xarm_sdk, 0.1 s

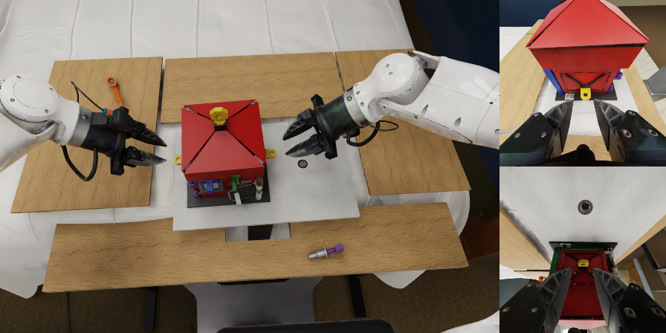R 439 -66 136, -3 71 -71, -100 -5 -1, 35. L 425 220 134, 4 -70 -71, -100 -6 0, 33. Camera 89 34 735, 44 -2 -90, -4 -100 0
right.set_servo_cartesian([438.6, -65.9, 135.8, -179.4, 45.0, -86.6])
right.set_gripper_position(356)
left.set_servo_cartesian([425.2, 219.9, 133.7, -179.9, -44.9, -86.9])
left.set_gripper_position(343)

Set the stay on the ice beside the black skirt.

right.set_servo_cartesian([447.0, -65.8, 150.1, -176.1, 44.3, -82.4])
right.set_gripper_position(346)
left.set_servo_cartesian([433.8, 225.1, 132.0, -178.5, -45.4, -82.8])
left.set_gripper_position(345)
